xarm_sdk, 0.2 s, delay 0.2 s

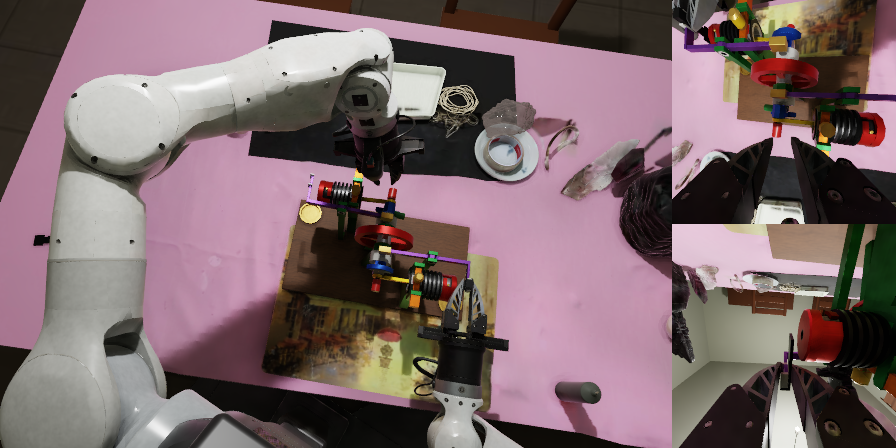R 399 -117 189, 92 37 7, -37 93 -7, 11. L 496 103 206, -7 -26 -96, -43 88 -21, 22. Camera 152 -5 960, 28 17 -95, 53 -85 0
right.set_servo_cartesian([399.3, -116.8, 188.9, -47.1, 84.4, -25.2])
right.set_gripper_position(114)
left.set_servo_cartesian([495.9, 102.6, 205.7, -167.8, -9.8, -156.1])
left.set_gripper_position(233)

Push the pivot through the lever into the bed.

right.set_servo_cartesian([399.3, -116.7, 188.8, -47.5, 84.4, -25.5])
right.set_gripper_position(0)
left.set_servo_cartesian([483.8, 148.2, 242.7, -167.8, -9.7, -141.2])
left.set_gripper_position(224)
